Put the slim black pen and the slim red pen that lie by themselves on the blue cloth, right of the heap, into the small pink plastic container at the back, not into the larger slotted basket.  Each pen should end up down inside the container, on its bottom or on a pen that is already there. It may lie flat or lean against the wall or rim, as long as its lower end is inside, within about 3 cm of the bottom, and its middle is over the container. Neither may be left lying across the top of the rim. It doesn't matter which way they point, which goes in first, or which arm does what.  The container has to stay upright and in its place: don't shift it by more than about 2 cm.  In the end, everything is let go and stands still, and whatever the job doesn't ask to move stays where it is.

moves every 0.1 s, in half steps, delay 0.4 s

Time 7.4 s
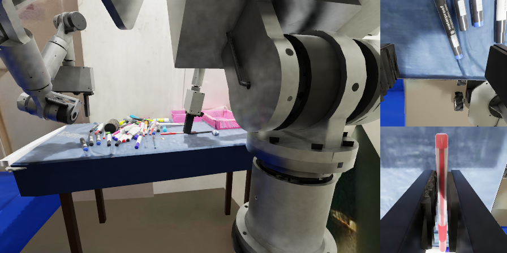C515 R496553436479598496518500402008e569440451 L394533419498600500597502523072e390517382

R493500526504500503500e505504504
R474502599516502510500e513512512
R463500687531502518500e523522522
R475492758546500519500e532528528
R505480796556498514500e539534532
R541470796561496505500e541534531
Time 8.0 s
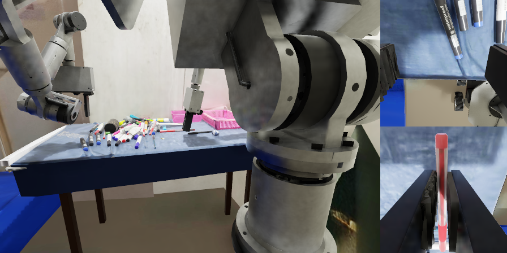C515 R494552442477597499518503402008e570440452 L394533419498600500597502523072e390517382

R565466763557494498500e539532527
R570468702546494492500e532526519
R552478619526498493500e520516512
R522492543510500497500e509506504
R504500507
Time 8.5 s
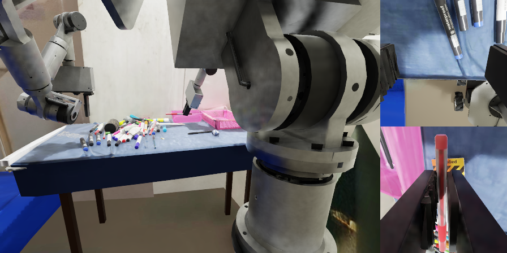C515 R494547511465584542518550415008e578448459 L394533419498600500597502523072e390517382

hold
hold
hold
R500506504e497508499
R497524513e487528493
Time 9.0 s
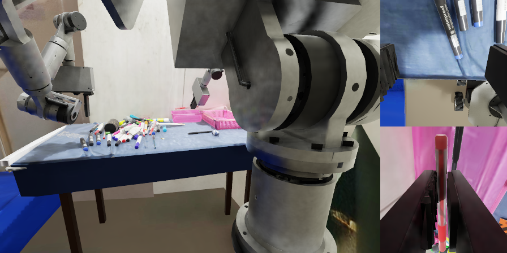C515 R503543533467577555522563425008e582451461 L394533419498600500597502523072e390517382

R497544520e478552487
R495556521499500498500e474568480
R497558515e474572475
R497550508e479560477
R500532504500498500500e487538484
R498514501e497514495
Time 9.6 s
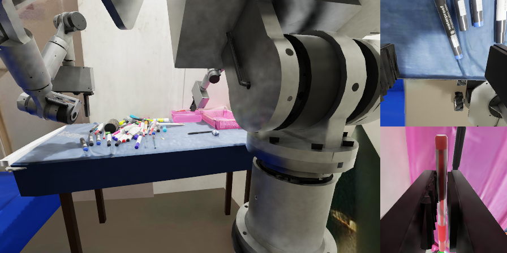C515 R502549537468577555522563426007e580458460 L394533419498600500597502523072e390517382

R500504500
hold
hold
hold
hold
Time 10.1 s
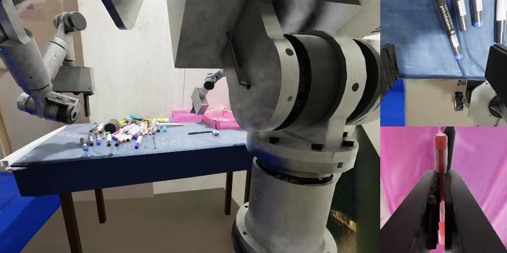C515 R502557539467577555523563426004e576469455 L394533419498600500597502523072e390517382

R500500500500500500517
R500500500500500500514
R500500500500500500505
hold
hold
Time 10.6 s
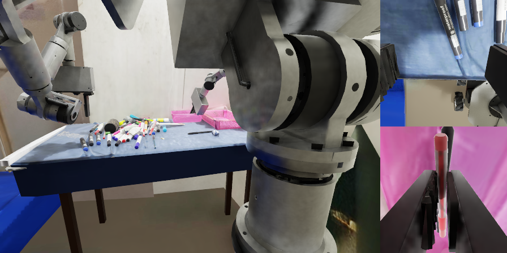C515 R502557539467577555523563426012e575469455 L394533419498600500597502523072e390517382

hold
R500490496
R502478490
R503470492
R503470492
R501470493
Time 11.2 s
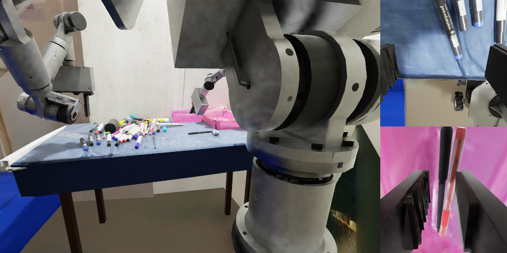C515 R502558538467577555523562425021e576468456 L394533419498600500597502523072e390517382

R502476495
R502478495501500502515
R503476492500500500515
R503472492
R500470491
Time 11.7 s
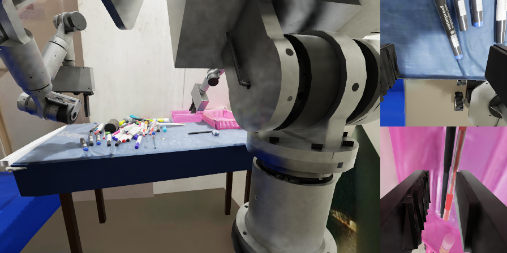C515 R502551535467577554523563426021e578458459 L394533419498600500597502523072e390517382

R500470491
R501478493
R501482488
R498480483
R497480486
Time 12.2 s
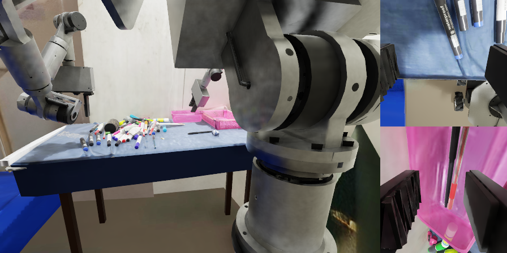C515 R502545533467577554523562425036e581451460 L394533419498600500597502523072e390517382

R499490494
hold
hold
hold
R504510487496502500500e505502502
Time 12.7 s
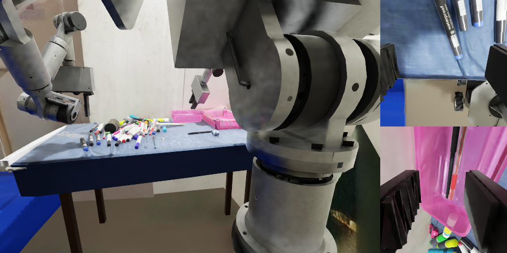C515 R502540530467577554523563426036e582446461 L394533419498600500597502523072e390517382

R517536451481506498500e515508508
R532560405465510493500e527516513
R542572359453508491500e538524517
R543564325444502491500e548528520
R543542312441496490500e549530517
R537516317444492491500e544528516
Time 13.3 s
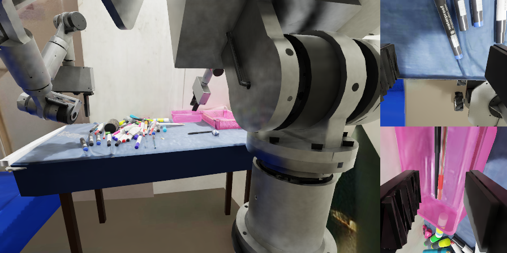C515 R505544522470582548522555419036e585447462 L394533419498600500597502523072e390517382

R528498353454490494500e537522510
R517492410472492498500e523514506
R508496467491496500500e510506502
R502500495
hold
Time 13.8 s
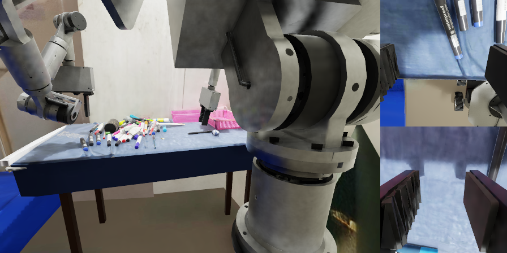C515 R516555477479598502527508404036e596453466 L394533419498600500597502523072e390517382

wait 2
R504512498500500500495
R507524501500500500495
R510528502
R510526502
R505516502
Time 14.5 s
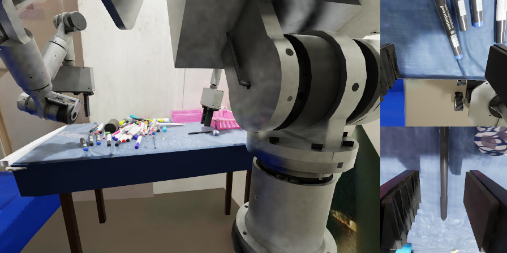C515 R517555470480598494530500405035e598455467 L394533419498600500597502523072e390517382

R504516500499502498495
R503520501500502500495
R503516501500500500492
R502508499500500500493
R500504500500500500494
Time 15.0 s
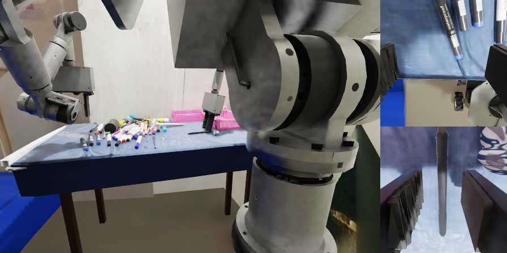C515 R519560470480598493529500404030e599457467 L394533419498600500597502523072e390517382

R500504500500500500495
R500502500500500500490
R500502500500500500491
R500500500500500500495
hold
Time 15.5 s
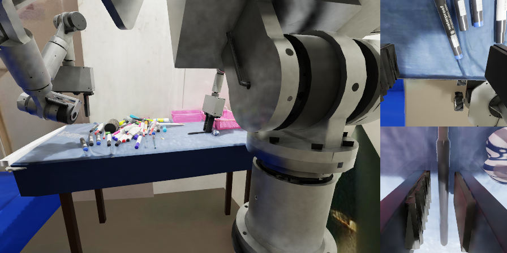C515 R520563470480598494529500404019e599459467 L394533419498600500597502523072e390517382

hold
hold
hold
R500488500
R500476500
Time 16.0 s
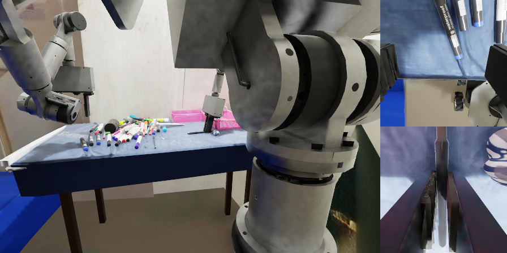C515 R520563470480598494529500404008e599459467 L394533419498600500597502523072e390517382

R500472500
R498472501
R498470501
R498470501
R499470503
R501476502
R500488500
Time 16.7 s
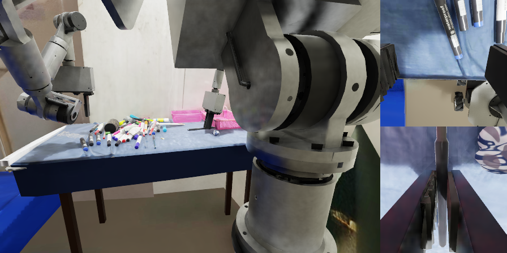C515 R520558470480598494529500404008e600456467 L394533419498600500597502523072e390517382

hold
hold
hold
R493500513503500501500e497504499
R475502544512502505500e492510497
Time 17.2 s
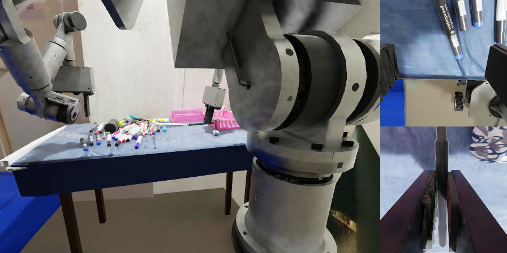C515 R520553470480598494529500404008e601453468 L394533419498600500597502523072e390517382

R457500583523502511500e487518496
R446496613532502515500e484528495
R441490636540502516500e480534492
R443484644544502516500e477538489
R450478640543502514500e476542488
R462476632541502510500e478542487
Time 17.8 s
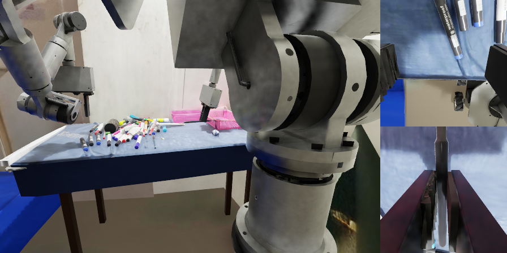C515 R513552483474596506527514405008e599456467 L394533419498600500597502523072e390517382

R473476615538500508500e479540486
R484478591533498503500e485534488
R493486564523500502500e488526490
R496492536514500502500e493514495
R499498512e499506498
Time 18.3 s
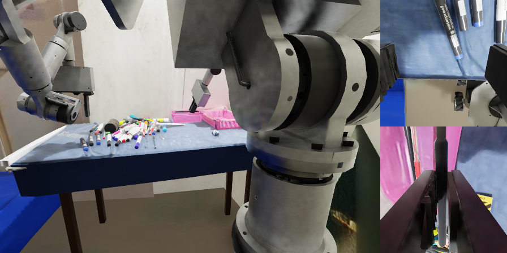C515 R500546521463582543522553418008e594465464 L394533419498600500597502523072e390517382

hold
hold
hold
hold
R499510503e494504496
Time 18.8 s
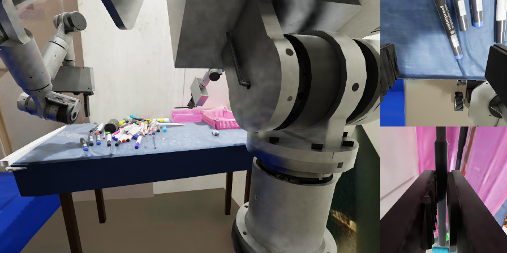C515 R499543533461574555521565427008e591471462 L394533419498600500597502523072e390517382

R498530510497500499500e480514488
R497550515496500497500e464526478
R496558518e457534468
R496554518e459536467
R497542515503500501500e467532470
R497524508e481522481
R501510502e495508494
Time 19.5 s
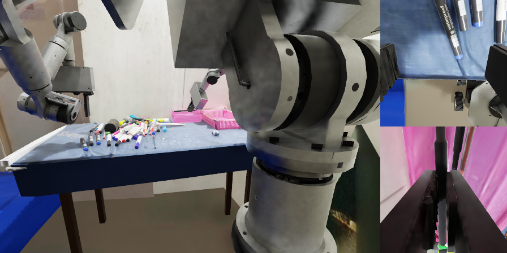C515 R498550536462575554522564427006e587474460 L394533419498600500597502523072e390517382

hold
hold
hold
hold
hold
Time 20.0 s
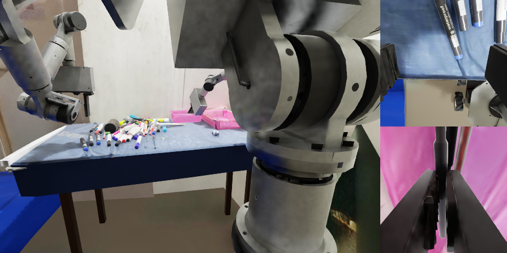C515 R498557539462574555522565427006e580479454 L394533419498600500597502523072e390517382

R501498502500500500515
R498500501500500500515
hold
hold
hold
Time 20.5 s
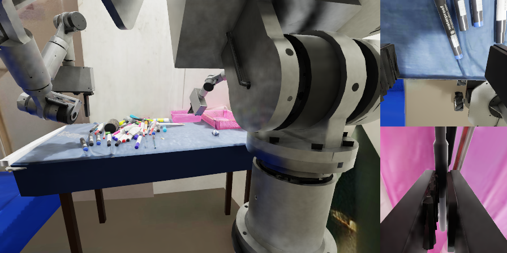C515 R498557538462574555522565427011e580480454 L394533419498600500597502523072e390517382

hold
R502488495
R503478492
R503472492
R503472492
R503472492
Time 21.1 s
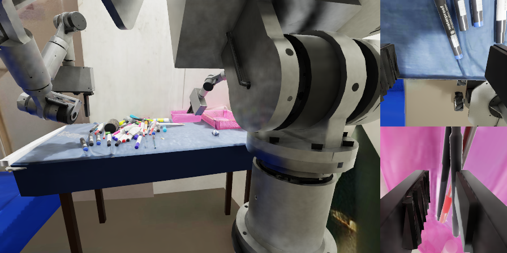C515 R497557538461574555522565427021e580479454 L394533419498600500597502523072e390517382

R502478495e513466516
R502478495500500500515e510464515
R504472495502500499515
R500470491
R502472490
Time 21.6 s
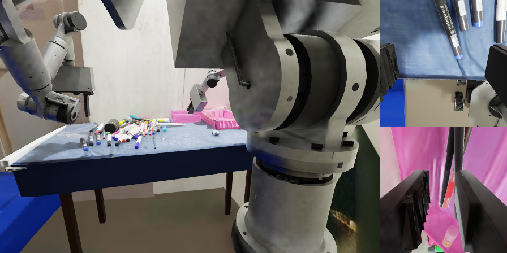C515 R498551535461574555522565427021e586474460 L394533419498600500597502523072e390517382

R500472491
R502478495
R500480491500500500524e506474508
R499476489500500500524e505470506
R497472490500500500505
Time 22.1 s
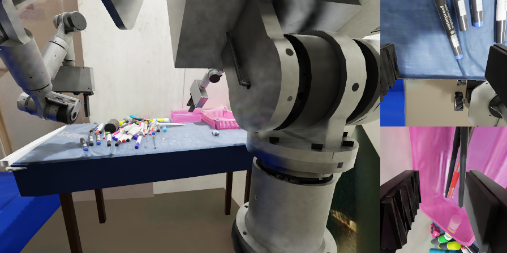C515 R498544533461574555522565427036e590467463 L394533419498600500597502523072e390517382

R498474487
R498474487
R499474489
R498474487
R498482492
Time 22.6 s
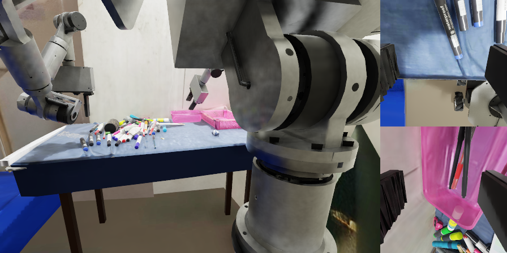C515 R498538530461574555522565427060e591462464 L394533419498600500597502523072e390517382

R497492499
hold
hold
hold
hold
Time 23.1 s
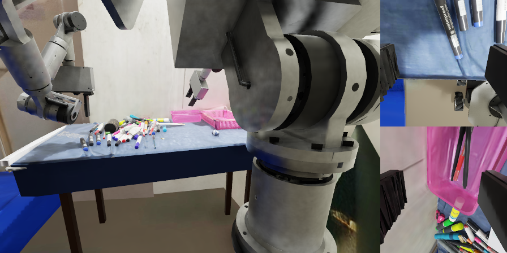C515 R498533527461574555522565427060e593458465 L394533419498600500597502523072e390517382

hold
hold
hold
hold
hold
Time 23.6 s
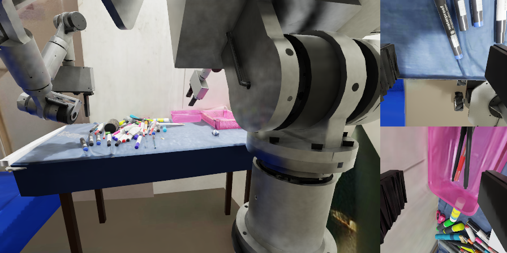C515 R498533527461574555522565427060e593458465 L394533419498600500597502523072e390517382

hold
hold
hold
hold
hold
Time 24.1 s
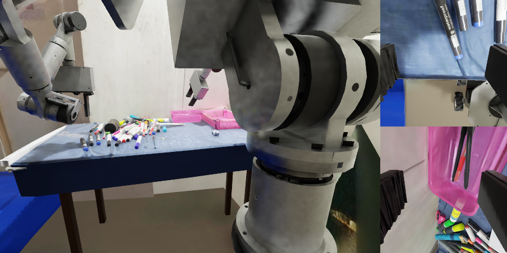C515 R498533527462574555522565427060e593458465 L394533419498600500597502523072e390517382

done
